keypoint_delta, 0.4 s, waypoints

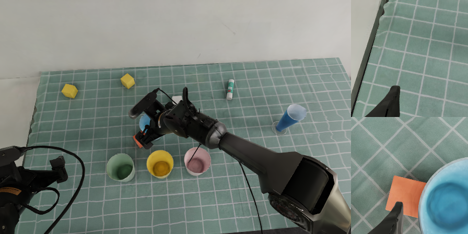R -67 628 273, -35 89 30, 65 0 76, 100. L -325 522 120, -20 76 61, 96 1 30, 100. Camera 694, 0 90 44, 100 0 0

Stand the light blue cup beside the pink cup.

R498500501493498499499498506 L500500500504500501495500499
